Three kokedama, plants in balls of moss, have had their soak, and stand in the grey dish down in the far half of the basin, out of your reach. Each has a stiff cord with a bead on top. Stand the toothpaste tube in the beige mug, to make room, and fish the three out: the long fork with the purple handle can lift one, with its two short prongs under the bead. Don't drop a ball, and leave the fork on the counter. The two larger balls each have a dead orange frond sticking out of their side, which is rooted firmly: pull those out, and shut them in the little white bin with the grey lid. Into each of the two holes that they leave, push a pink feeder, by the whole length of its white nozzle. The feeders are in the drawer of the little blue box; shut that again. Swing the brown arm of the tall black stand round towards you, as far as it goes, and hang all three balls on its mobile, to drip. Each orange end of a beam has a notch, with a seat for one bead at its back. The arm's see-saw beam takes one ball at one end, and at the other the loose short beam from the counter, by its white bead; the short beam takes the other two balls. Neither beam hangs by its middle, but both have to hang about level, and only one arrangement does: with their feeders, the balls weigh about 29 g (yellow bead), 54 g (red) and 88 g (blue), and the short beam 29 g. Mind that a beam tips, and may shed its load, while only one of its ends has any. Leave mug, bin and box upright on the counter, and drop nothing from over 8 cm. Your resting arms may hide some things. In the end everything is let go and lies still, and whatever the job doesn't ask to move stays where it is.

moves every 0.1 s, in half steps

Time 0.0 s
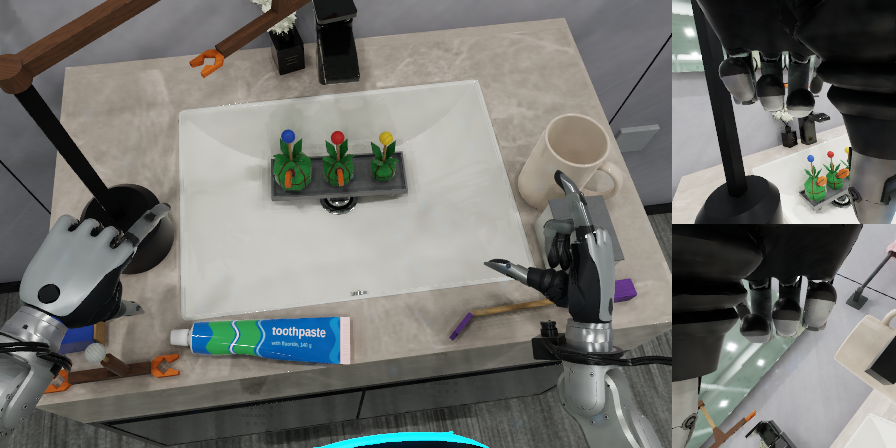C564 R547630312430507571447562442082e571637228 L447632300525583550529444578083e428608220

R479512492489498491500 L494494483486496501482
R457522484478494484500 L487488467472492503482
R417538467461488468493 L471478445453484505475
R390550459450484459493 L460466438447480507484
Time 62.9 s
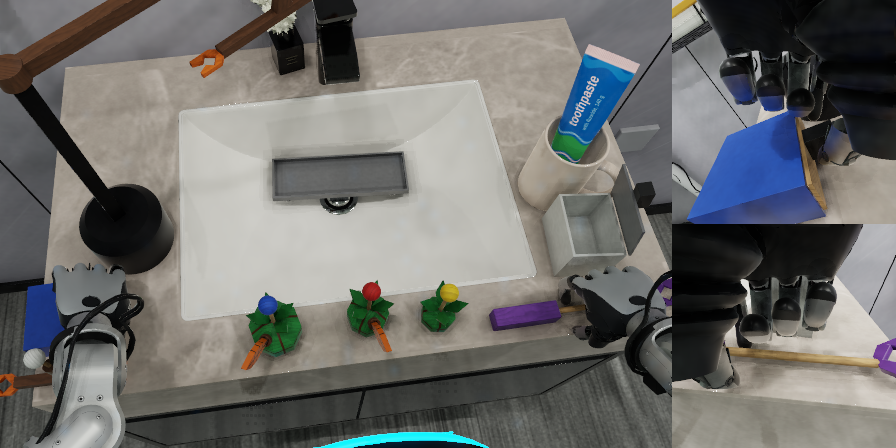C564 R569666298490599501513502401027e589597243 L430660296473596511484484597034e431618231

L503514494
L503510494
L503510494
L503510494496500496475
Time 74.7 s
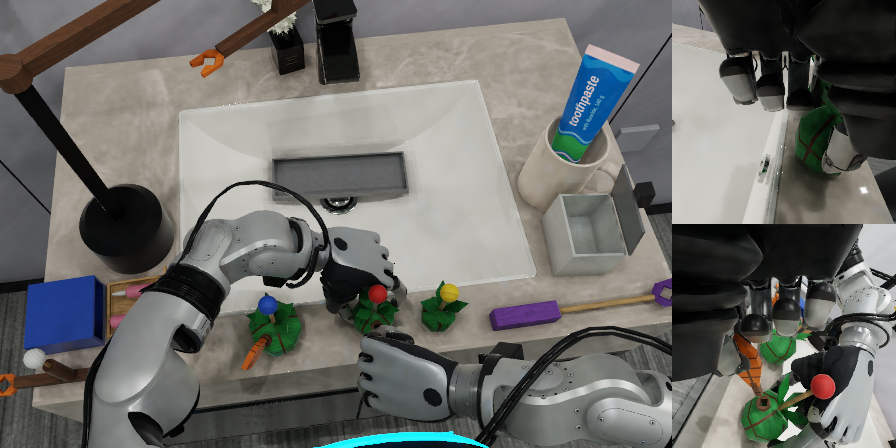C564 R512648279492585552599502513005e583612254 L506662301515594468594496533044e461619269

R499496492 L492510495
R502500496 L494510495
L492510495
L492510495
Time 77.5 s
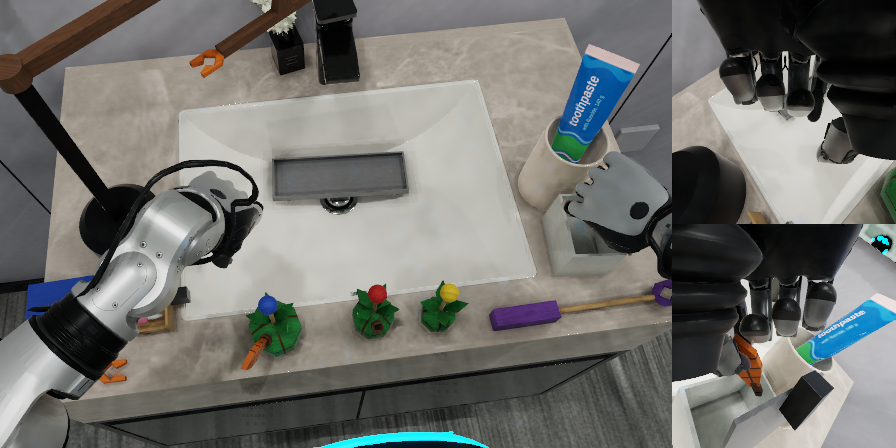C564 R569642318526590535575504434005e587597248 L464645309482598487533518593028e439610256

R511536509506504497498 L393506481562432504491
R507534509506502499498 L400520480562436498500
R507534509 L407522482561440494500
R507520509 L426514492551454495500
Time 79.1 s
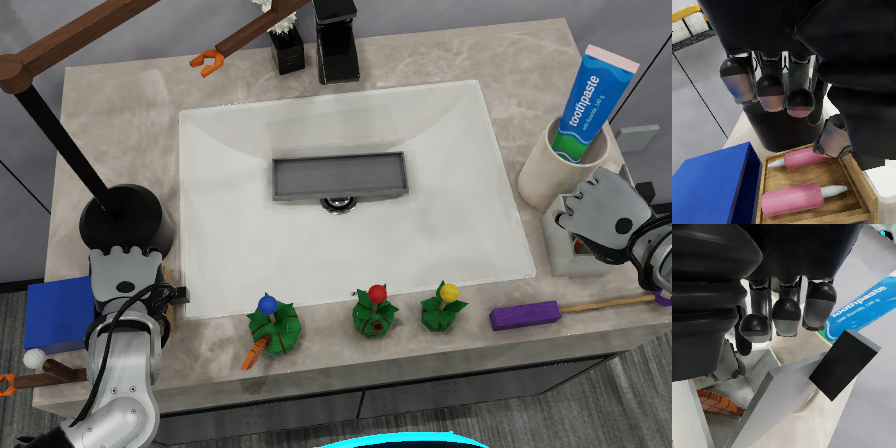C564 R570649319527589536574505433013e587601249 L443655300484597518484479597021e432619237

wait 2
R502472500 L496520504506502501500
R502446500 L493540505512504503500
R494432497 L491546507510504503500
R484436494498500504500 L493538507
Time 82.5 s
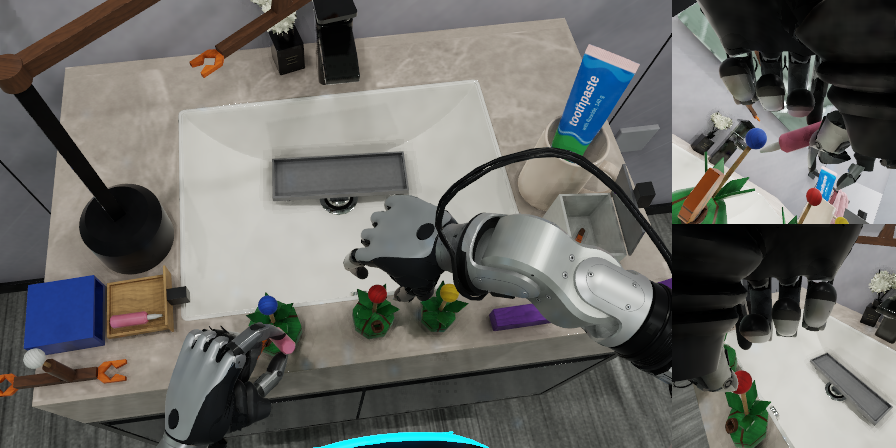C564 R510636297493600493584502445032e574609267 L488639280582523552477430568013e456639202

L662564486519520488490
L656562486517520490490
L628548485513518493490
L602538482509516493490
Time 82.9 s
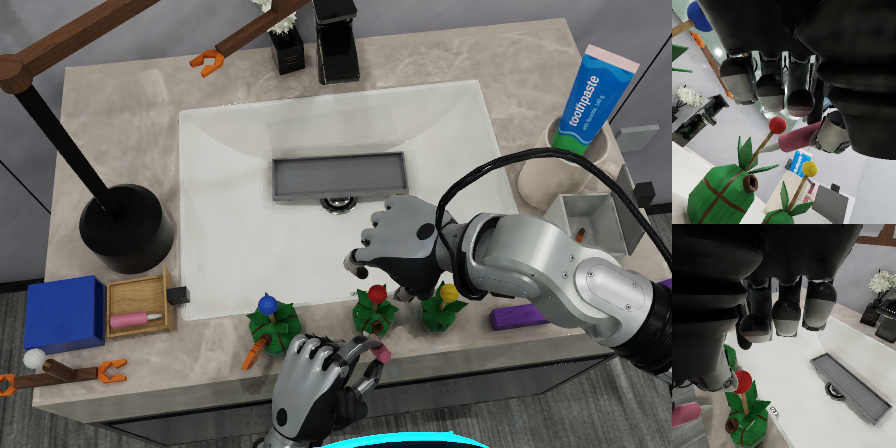C564 R510636297493600493584502445032e574609267 L510649281586515548479424562013e468646210

L562518484505510494490
L538504486503508494490
L520494486502506496490
L517488490503504494490
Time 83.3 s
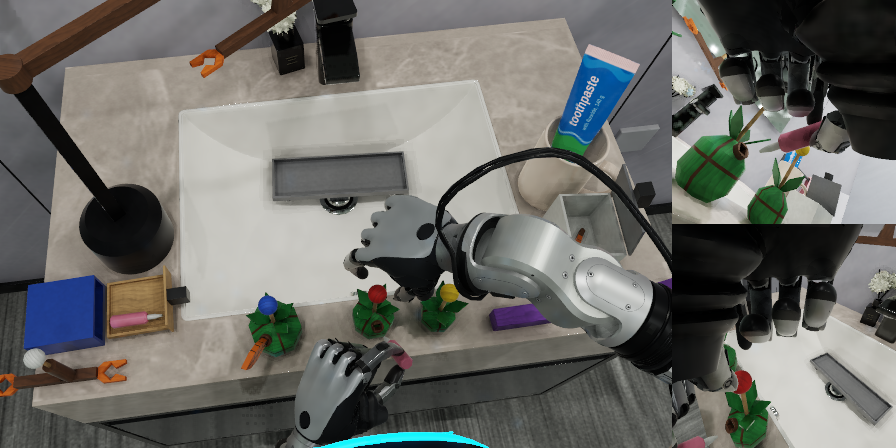C564 R510636297493600493584502445032e574609267 L514652280587515547480424562013e470647212

L515488489501504494490
L515488489501504494490
L511490491
L507494495
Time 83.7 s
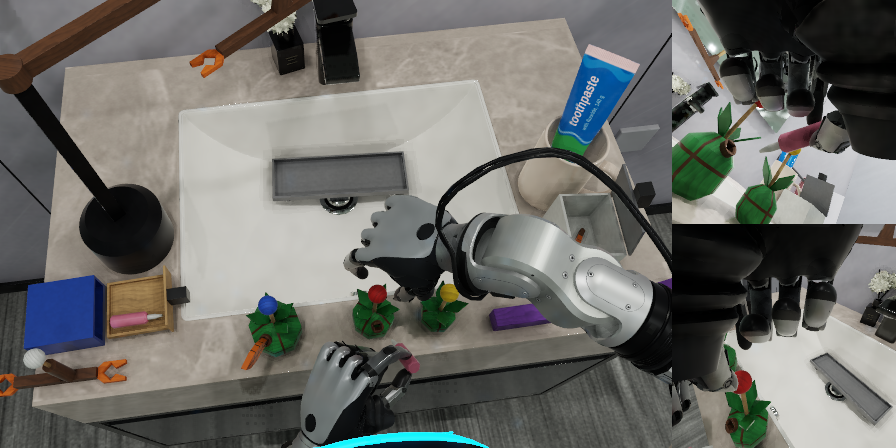C564 R510636297493600493584502445032e574609267 L516651279588513545480424561013e471647211

L502496498
hold
hold
hold
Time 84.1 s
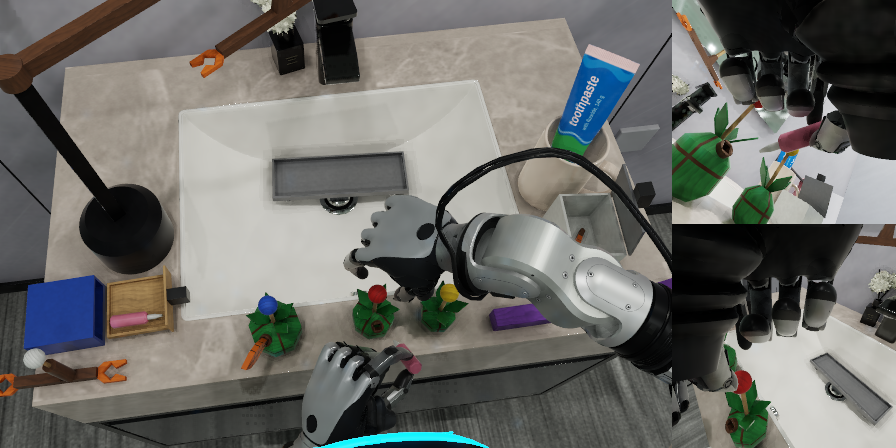C564 R510636297493600493584502445032e574609267 L516650279588512545480424561013e471646211

hold
R498518500
R496536500
R496540498
R496534498
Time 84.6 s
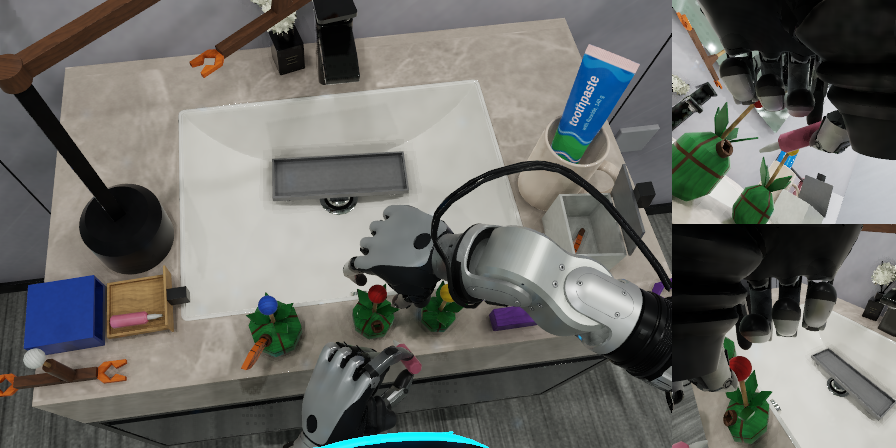C564 R510641297493600493583502445032e574611267 L516650279588513545480424561013e471646211

R496520500
R496514500
R496506500
R498504498
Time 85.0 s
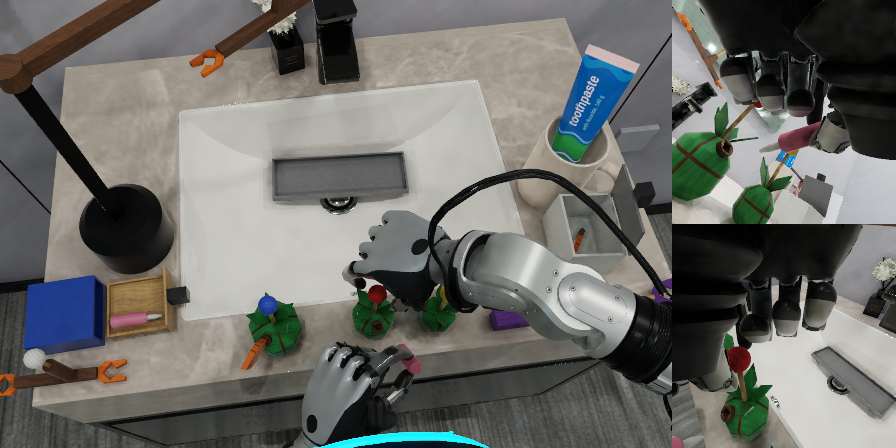C564 R510643297493600494583502445032e574612266 L516650279588513545480424561013e471646211

R496502500
hold
R498502500498500500473
R498500500498500500473
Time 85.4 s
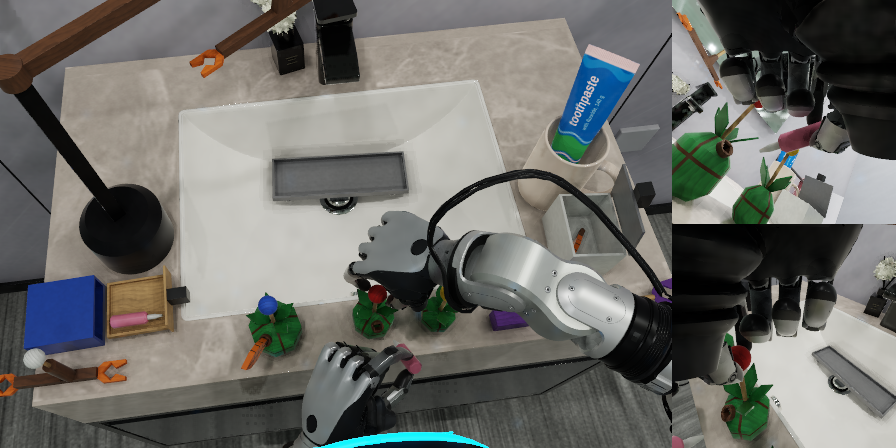C564 R510643297493600493583502445019e574613266 L516650279588512545480424561013e471646211

R498500500498500500488
R498500498498500500491
R498500498500500500491
R498500498500500500491
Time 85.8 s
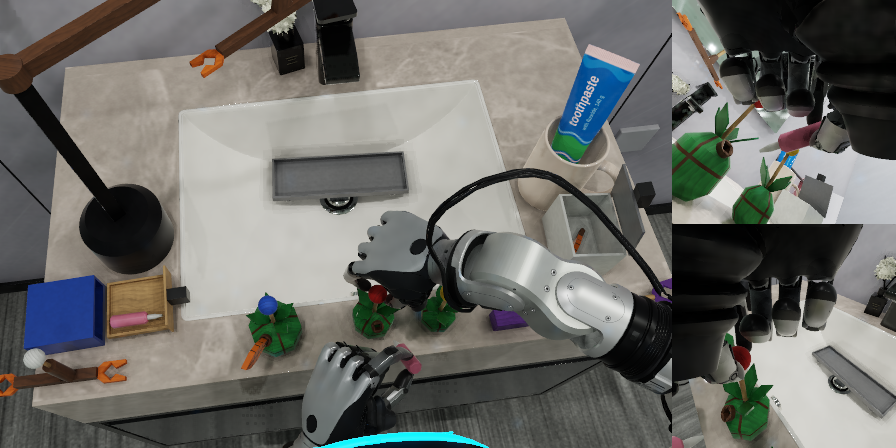C564 R510643297494600493583502445018e574612266 L516650279588512545480424561013e471647211

R498498498500488500490 L497504506504500502491
R500498498500474500490 L493508509506500505491
R500498500500466502490 L489514513507498507491
R500500500500466502490 L489516511509498509491
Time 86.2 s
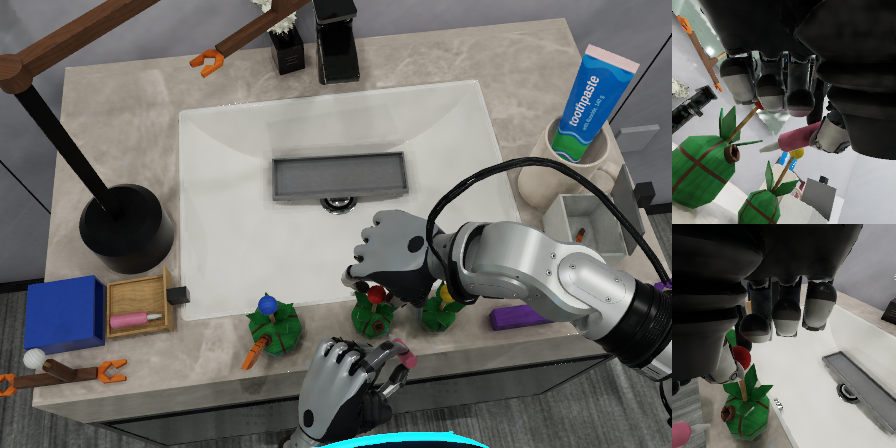C564 R510643297495600492590502457018e573611267 L515651281588512546479422559013e470647213

R502500500500480502490 L493512507507500507491
R500500498498490500490 L498508502504502504491
L498506500
L498504500
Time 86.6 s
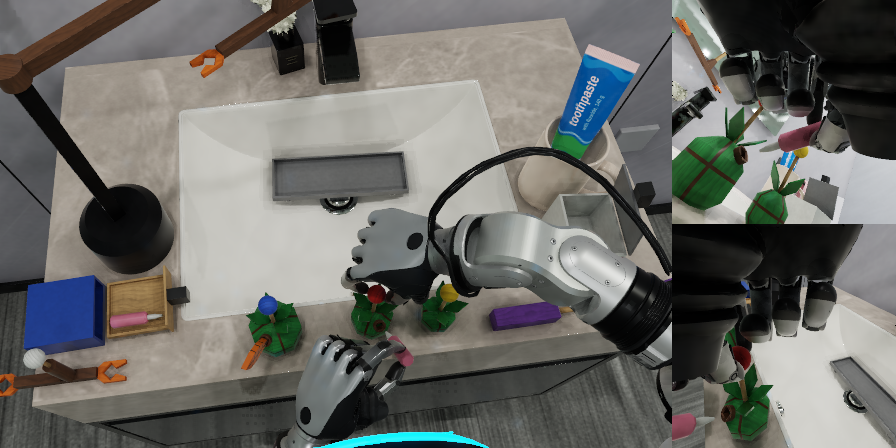C564 R510643297495600492593502463018e572611268 L514652281588512546481421558013e469647214

L498504500
hold
hold
hold
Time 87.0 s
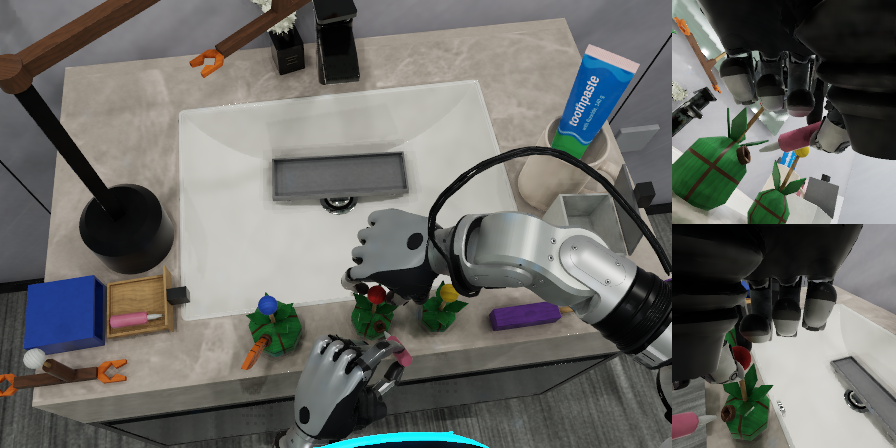C564 R510643296495600491593501463018e572611268 L514652282588512546481420558013e469647215

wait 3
L498504504498500502491
L495508508
L495508508
L498504504
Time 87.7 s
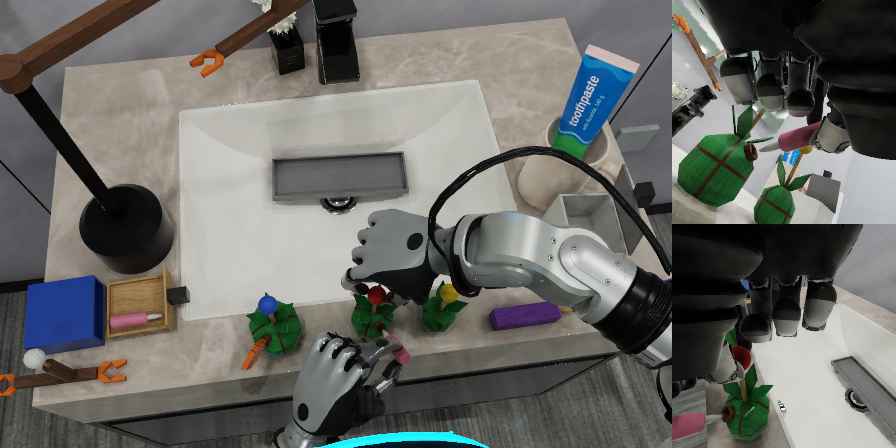C564 R510643296495599491593501463018e572611268 L514653282588514545483420558013e468647215

hold
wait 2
L496500502
L494500501
L494502503
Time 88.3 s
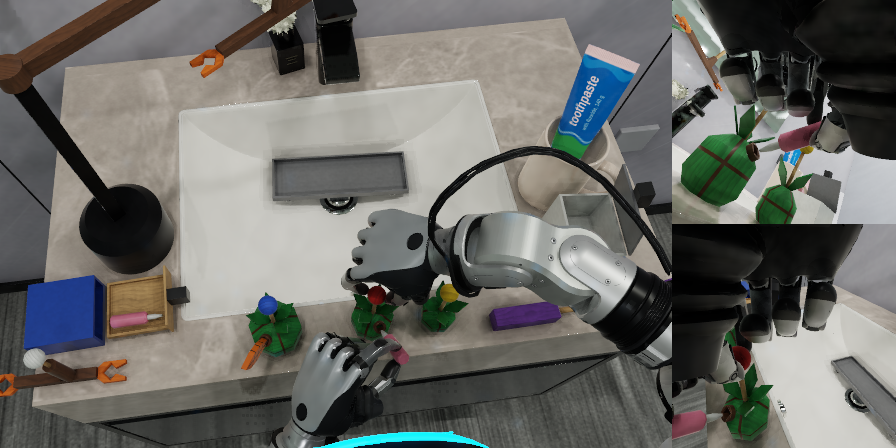C564 R510643296495599491593501463018e572611268 L513653282588514545483420558013e468647216

L495502506
L495504506
L495504506
L495504506
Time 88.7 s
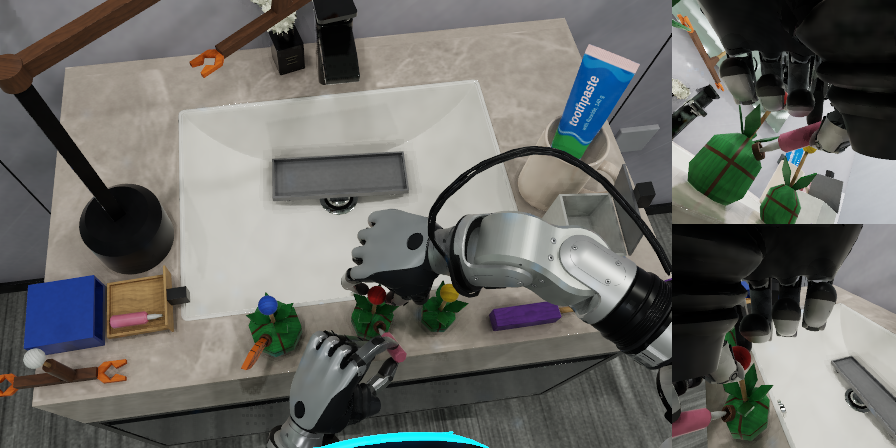C564 R510643296495599491593501463018e572611268 L513654283588514545483420558013e468647217

L497504506
L495506508
L493508511
L493510513
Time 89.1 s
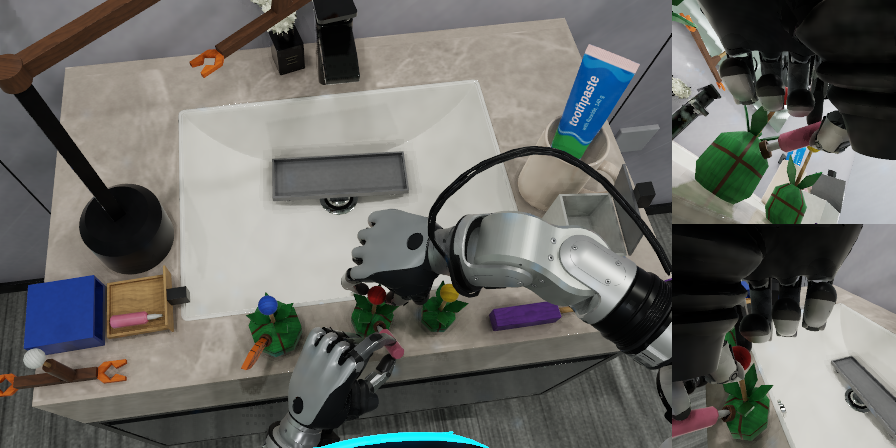C564 R510643296495599491593501463018e572611268 L512655284588514545483420558013e467648218

L493512513
L491512513
L491512513
L493508509
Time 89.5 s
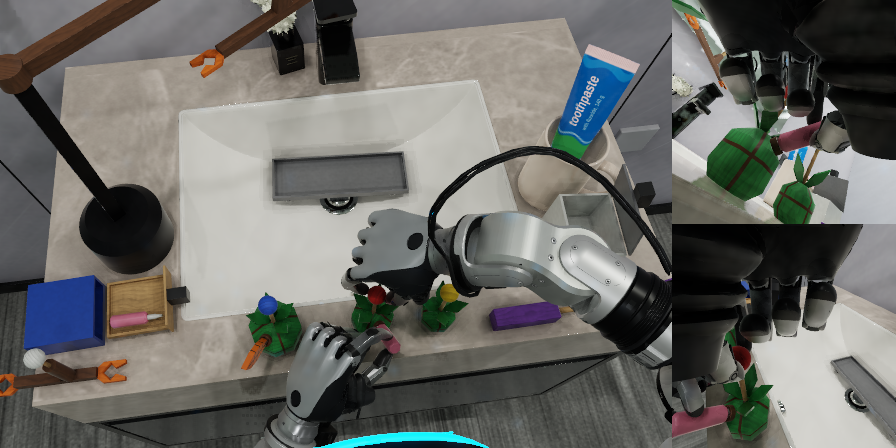C564 R510643296495599491593501463018e572611268 L512656286589513545483420558013e467648221

L495508508
L493506507
L493506507498496504491
L495506506498496504491
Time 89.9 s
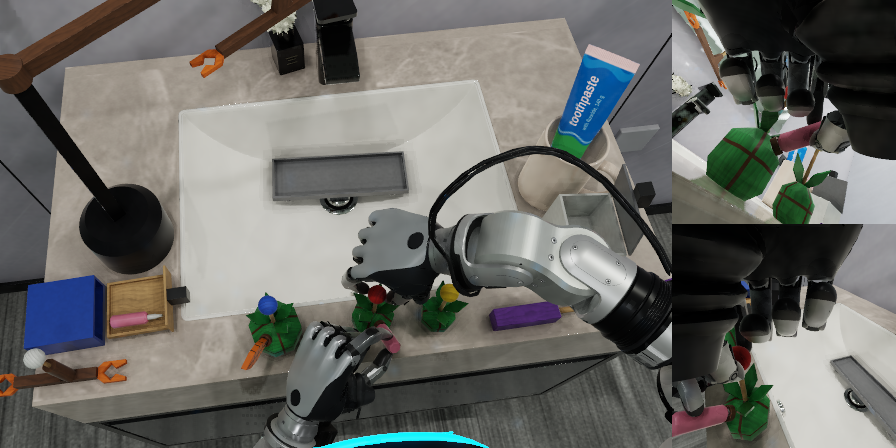C564 R510643297495599491593501463018e572610268 L512656286589513544483420558013e467648221

L495506506498496504491
L493506505
L493506505
L495506506
L496504504
L496504504
L496504504
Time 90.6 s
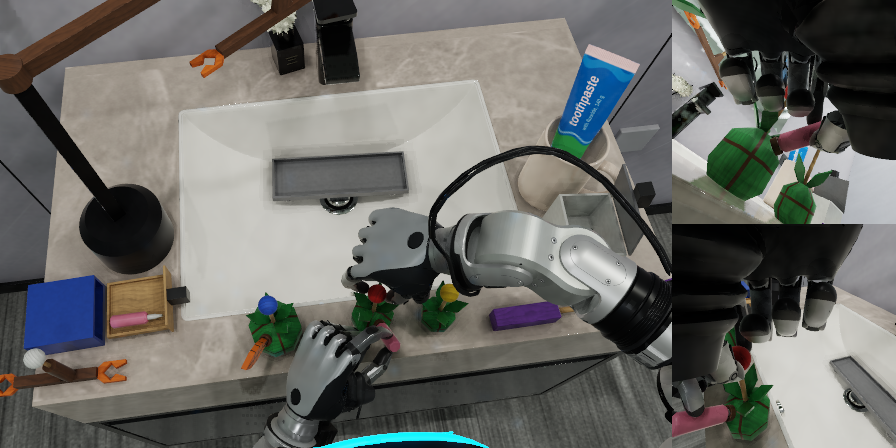C564 R510643297495600492593501462018e572610268 L512656286589513545483420558013e467648221

L496504502
L498504502
L498504502
L498504502
L498504502
L498504502
L498504502
L498504502
L498504502500498502517
L498504502500498502517
L498504502500498502511
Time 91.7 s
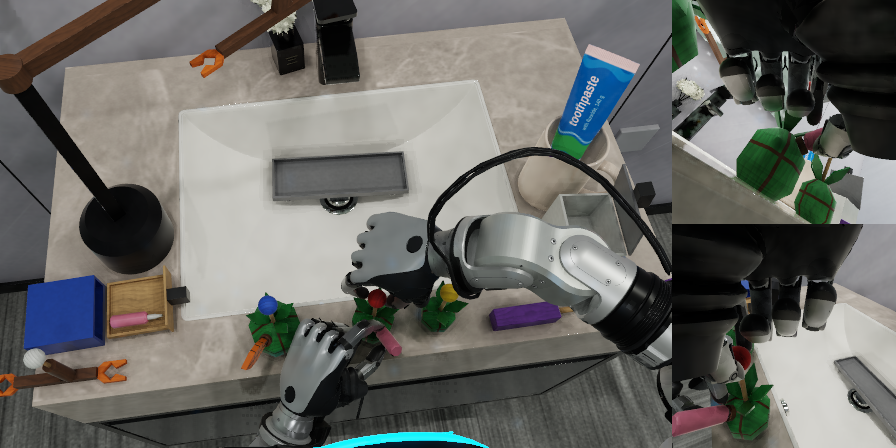C564 R510643295496599491594501465018e572610268 L509659288586517549483421559022e467648221

R501500508 L511488489503508494500
R501500508 L513488489505508494500
R501500508 L509490493502504496500
R501500506 L504494496
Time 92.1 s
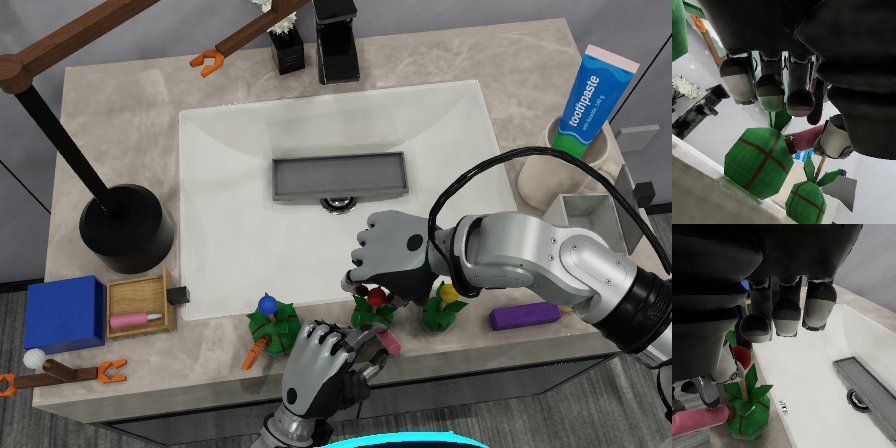C564 R510643296495599491593501464018e572610268 L510657287587515547482421558022e467648221

R502500504502502500520 L504496498
R500500502502502500520
R500500500500500500513
hold
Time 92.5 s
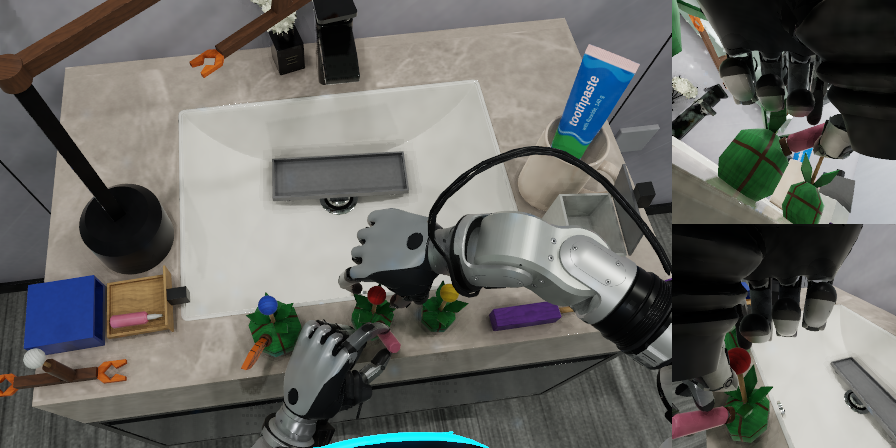C564 R510643296495600492593502463031e572610268 L511657287587515547482421558022e467648221

hold
hold
hold
L494488477
L489472455
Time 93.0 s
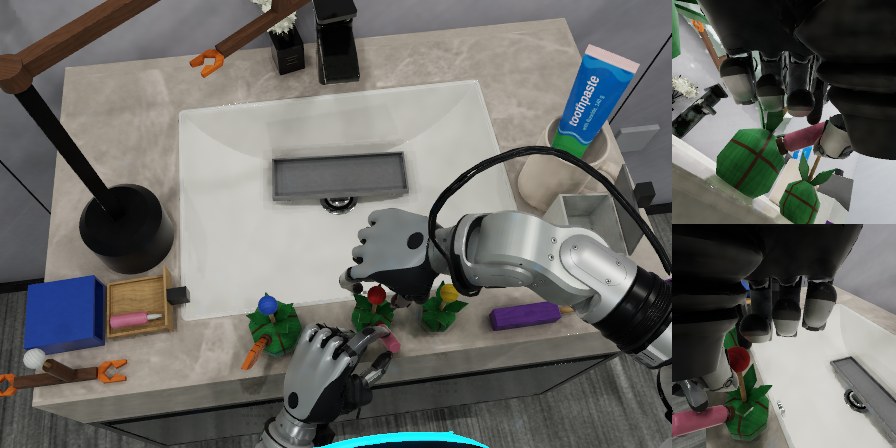C564 R510643297495600492593501463031e572610268 L511657284587516546483421559022e467647218

L479450450500504498500
L474436459500506496500
L463420484497514494511
L456408499491522491511
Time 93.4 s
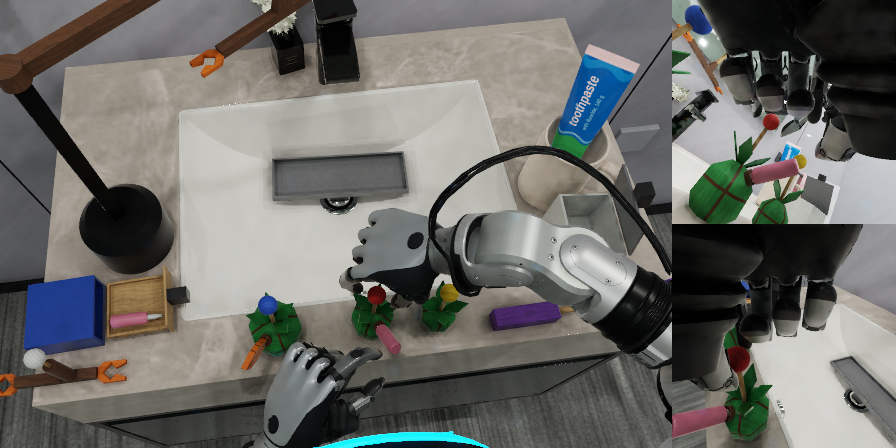C564 R510643296495600491593501463031e572610268 L507647278590517540487423562029e461644211

L442388520486534495516
L430378531482542498512
L425390543479544508516
L427410547476544516512
